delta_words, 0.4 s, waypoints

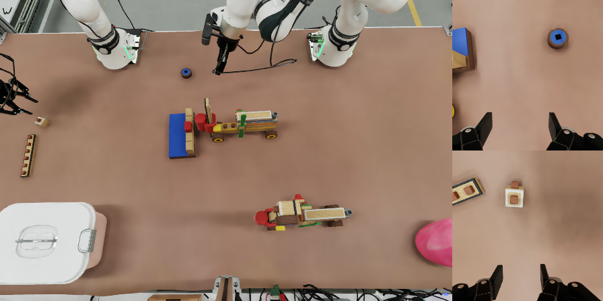R -781 785 484, 40 92 -3, 18 -5 98, 51. L -46 772 654, -30 95 -5, 12 9 99, 72. Camera 933, -2 94 35, 100 2 0

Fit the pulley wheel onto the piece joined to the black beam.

R left 79 down 36 away 6 tipnear 1 cw 5 tipleft 8 open 1 L left 60 down 17 away 27 tipaway 1 cw 1 tipright 5 close 1
